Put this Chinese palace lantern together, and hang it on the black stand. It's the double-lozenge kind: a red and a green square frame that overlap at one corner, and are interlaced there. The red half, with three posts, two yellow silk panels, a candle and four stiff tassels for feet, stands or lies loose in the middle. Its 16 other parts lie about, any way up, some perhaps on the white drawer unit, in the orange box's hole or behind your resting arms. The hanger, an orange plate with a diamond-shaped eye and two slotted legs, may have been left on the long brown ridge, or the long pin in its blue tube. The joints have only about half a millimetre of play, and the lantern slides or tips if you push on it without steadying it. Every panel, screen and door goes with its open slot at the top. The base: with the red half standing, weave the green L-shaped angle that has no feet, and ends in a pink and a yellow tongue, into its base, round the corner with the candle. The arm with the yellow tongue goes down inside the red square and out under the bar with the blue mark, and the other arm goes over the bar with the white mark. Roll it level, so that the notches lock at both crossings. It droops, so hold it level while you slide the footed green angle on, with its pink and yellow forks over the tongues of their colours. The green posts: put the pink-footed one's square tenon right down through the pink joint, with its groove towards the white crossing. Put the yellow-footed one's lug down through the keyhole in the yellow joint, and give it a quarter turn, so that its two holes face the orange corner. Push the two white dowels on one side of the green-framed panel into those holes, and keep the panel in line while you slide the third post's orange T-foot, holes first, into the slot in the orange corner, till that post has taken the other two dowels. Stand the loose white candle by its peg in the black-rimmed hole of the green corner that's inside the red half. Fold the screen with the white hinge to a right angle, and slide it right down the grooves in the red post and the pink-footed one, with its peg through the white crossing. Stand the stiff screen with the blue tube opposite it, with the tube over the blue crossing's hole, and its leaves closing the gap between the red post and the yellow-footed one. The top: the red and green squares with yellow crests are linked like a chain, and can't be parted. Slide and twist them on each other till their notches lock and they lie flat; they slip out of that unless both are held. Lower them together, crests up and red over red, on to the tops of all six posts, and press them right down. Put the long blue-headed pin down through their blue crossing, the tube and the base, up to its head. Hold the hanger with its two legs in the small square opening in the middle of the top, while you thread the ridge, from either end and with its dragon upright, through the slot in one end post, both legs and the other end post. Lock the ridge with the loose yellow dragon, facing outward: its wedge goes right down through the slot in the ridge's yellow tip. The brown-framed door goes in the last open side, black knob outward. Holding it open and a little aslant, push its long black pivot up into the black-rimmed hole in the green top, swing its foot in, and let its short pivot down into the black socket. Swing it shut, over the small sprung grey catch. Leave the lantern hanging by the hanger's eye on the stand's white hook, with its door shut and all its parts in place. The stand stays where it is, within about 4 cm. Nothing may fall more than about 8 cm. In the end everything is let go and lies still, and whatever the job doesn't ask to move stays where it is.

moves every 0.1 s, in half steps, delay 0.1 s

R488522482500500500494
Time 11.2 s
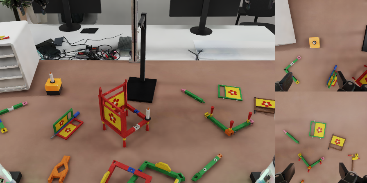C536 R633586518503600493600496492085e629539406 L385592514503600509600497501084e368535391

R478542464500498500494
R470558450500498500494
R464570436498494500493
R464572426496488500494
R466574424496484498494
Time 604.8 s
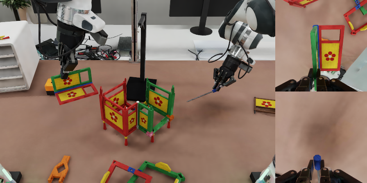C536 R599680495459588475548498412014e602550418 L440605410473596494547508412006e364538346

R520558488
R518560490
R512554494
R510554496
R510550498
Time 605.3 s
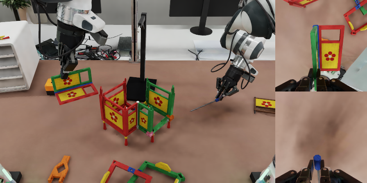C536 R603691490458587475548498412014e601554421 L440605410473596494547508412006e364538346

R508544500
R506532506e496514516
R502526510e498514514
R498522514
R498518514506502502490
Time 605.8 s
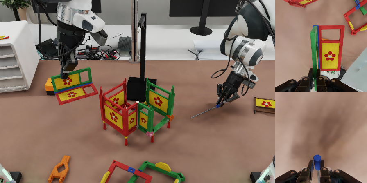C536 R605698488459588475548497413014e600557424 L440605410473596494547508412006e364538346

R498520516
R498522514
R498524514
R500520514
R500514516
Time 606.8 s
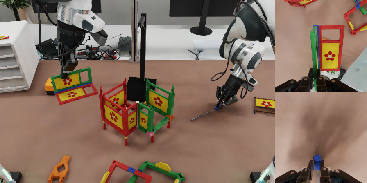C536 R604702488458588476548499412014e599558426 L440605410473596494547508412006e364538346

R502502512
R502502510
R502500508
R502500504
hold
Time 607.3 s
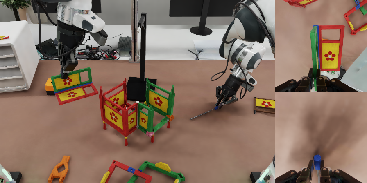C536 R605702490458588478548500412014e599559427 L440605410473596494547508412006e364538346

hold
R498496498
R496496496
R496496496
R496498496
R496498498
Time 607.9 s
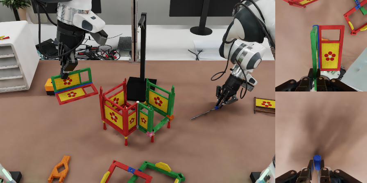C536 R605702490458588477548500412014e599560427 L440605410473596494547508412006e364538346

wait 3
R500502500
R500504500
R500508500
R500512498
R500512498
R500512498
R500510498
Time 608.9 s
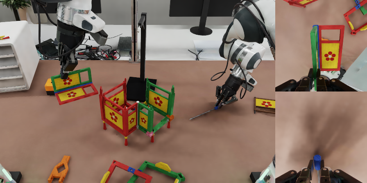C536 R605703490458588477547500412014e599560427 L440605410473596494547508412006e364538346

R500508500
R500506500
R500504500
hold
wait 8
R502502502500500500514
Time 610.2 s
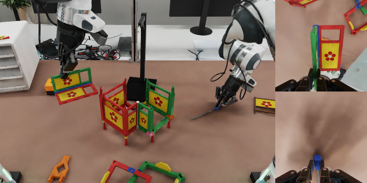C536 R604703489458588477548500412014e598560427 L440605410473596494547508412006e364538346

R502502502500500500512
R502502502500500500512
R502502502500500500505
hold
R498496502
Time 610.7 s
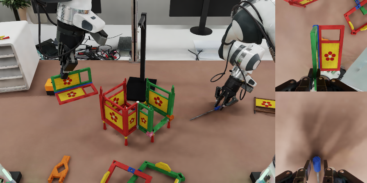C536 R605704489458588477548500412026e598561428 L440605410473596494547508412006e364538346

R498494500
R498494500
R496494498
R496494498
R496494498
R496494498
R496494498
R496494498
R496494498
R496494498
R496494498
R498496498
R498498498
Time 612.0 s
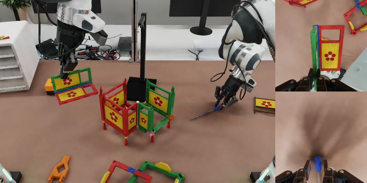C536 R605704490458588477548500412026e598561428 L440605410473596494547508412006e364538346

R500498496
hold
R502500496
R502500496
R502500496
R502500496
R502500496
R502500496
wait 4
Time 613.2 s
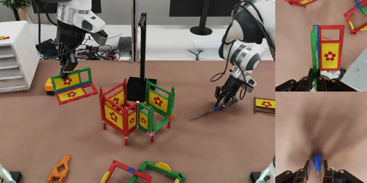C536 R604704489458588477548500412026e599560428 L440605410473596494547508412006e364538346

hold
R512476508 L500498504498514490493
R524452514 L500496506496526480493
R534430518 L500498514494536472493
R538416520 L498500518492540464493
R526426514500484496500 L496510520492542460493
R512442508500468494500 L494520520492544456493
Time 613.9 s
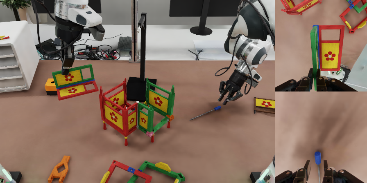C536 R610695492457587478548502412026e602557425 L440604415480598495533502406006e362538346

R500458504502454492500 L494528520490544456493
R492470502504446490500 L494532522490542454493
R490474502504442490500 L496536526490542454493
R488474500504442490500 L498538528490542454493
R486468498506442490500 L498540532490542454493
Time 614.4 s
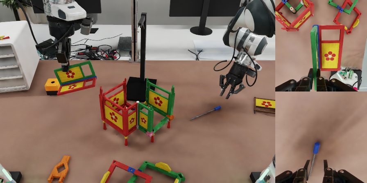C536 R609687491465589470569503428026e604552421 L438607424498600492506492400006e357538346

R484464496506442490500 L500540532488542454493
R478458492506442492500 L502542534488542454493
R474456488506442492500e502476466 L506542538488542456493
R470454486506442494500e506474464 L512544540488542456493
R466454486506442494500 L516546542488542456493
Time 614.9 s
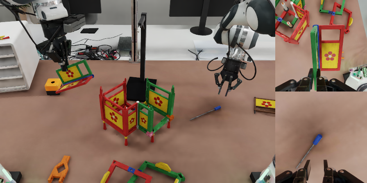C536 R605681488480591464590502456026e603549416 L435613434515598485477488403006e353538351

R460454482506442494500 L520546542488542456493
R456454476506442494500 L520546542488542456493
R452456472506442494500 L522542540488542456493
R448456468506444496500 L522538538488542456493
R446456466506444496500 L526530536488540458493
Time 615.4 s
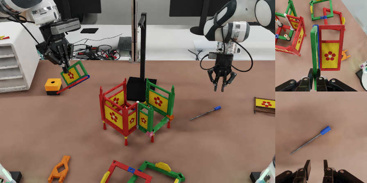C536 R598672484495593462599501489026e604545409 L433622444529591472449490415006e354535362

R446454466506444496500 L528526536488540458493
R444452464506442496500 L530520528488540458493
R440452462506442496500 L528516522486540458493
R438450462508442496500 L528510512486540458493
R436450462508444496500 L528506506488540458493
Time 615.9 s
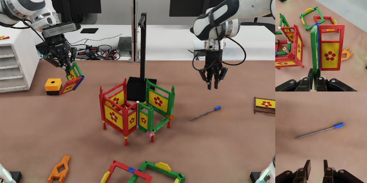C536 R587664477508594466597500523026e608540401 L433628450538582457427498432006e360533375

R434450462508444496500 L530500502490528468493
R432450462506444496500 L528496500494516478493
R430450462506444494500 L528490498496506484493
R430450462508444494500 L526486494498500486493
R450464476506458494500 L524484492498498486493
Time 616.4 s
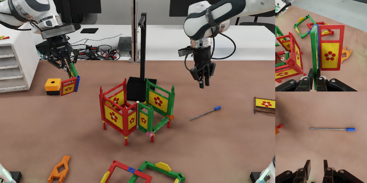C536 R574655469519595474584498555026e614537395 L434630452538577448417504444006e365534383

R448462476506458494500 L522486490496498486493
R448460478506456494500 L516488492498498490493
R458468486506464494500 L508492492498500494493
R450464484508464494500 L504496494
R450462486508464492500 L500498494
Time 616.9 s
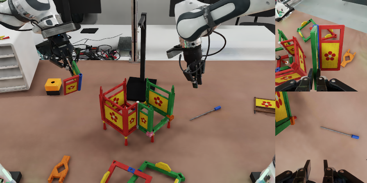C536 R565650463526595481568496573026e616535391 L437628451542574447418507444006e365534384

R450462488508464492500 L498500496
R460468494506474494500 L498500496
R464472500506478494500 L498500496
R470474504506480494500 L498500496
R472474504506480492500
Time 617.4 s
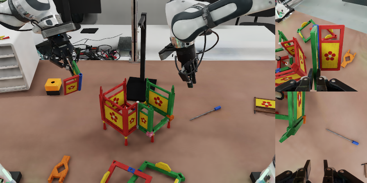C536 R558646458529595487555495583026e617535389 L437628451543573447418507444006e364534384

R472476502506482492500
R472478502506484494500
R474478504506484494500
R476480506506484494500
R476478504506484494500
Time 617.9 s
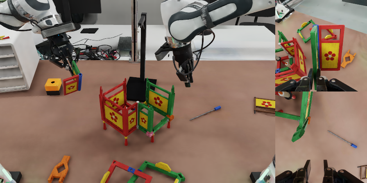C536 R554644457530595491548494588026e616535389 L437628451543573447418507444006e364534383

R478480506506488494500
R482484508506490494500
R486486510506494494500
R490488512506494494500
R490488512506494494500
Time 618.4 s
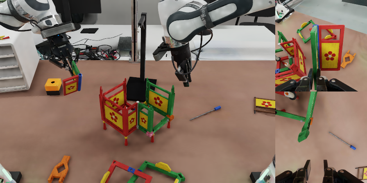C536 R552643456531595492544493590026e616535388 L437628450543573447418507444006e364534383

R490488512506496494500
R490490508504496496500
R492494506
R494500506
R498504506
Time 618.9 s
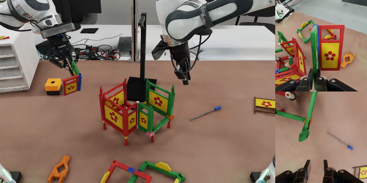C536 R551640457532595495541491591026e616535388 L437628450543573447418507444006e364534383

R500506506
R500508504
R500506504
R500504504
hold
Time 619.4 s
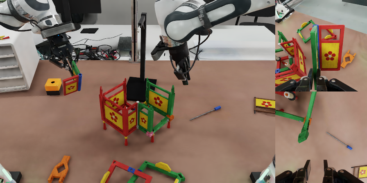C536 R551641457533594495541490591026e615535388 L437628450543573447418508444006e364534383

hold
hold
R476486488502486498500
R454474474502472498500
R452474472502470496500
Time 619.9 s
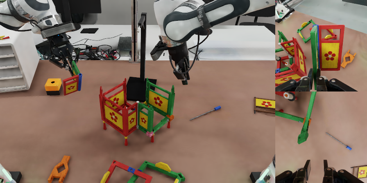C536 R550641457534594497539489591026e614535388 L437628451543573447418508444006e364534383

R440468464504464496500
R436464464504458494500
R448472472502464496500
R442470470502462494500
R438468470504458494500
